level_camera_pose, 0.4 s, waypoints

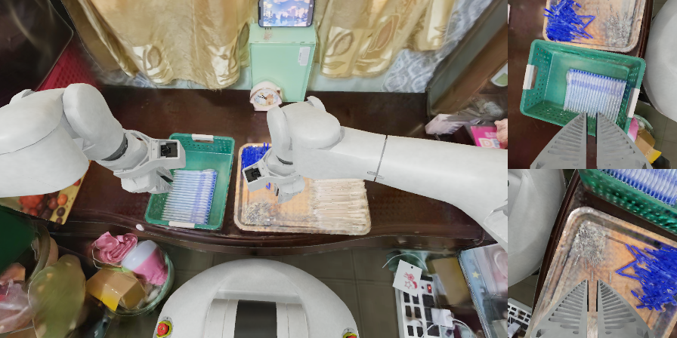R 60 661 254, 0 100 0, -33 0 94, 14. L -229 568 255, 3 99 16, 11 15 -98, 15. Camera 722, -2 89 46, 100 2 0
R515665314500600500467500594014 L443642314503599516511515402015

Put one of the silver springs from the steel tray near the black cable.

R515666313500600500467500594014 L443642314503599516511515402014
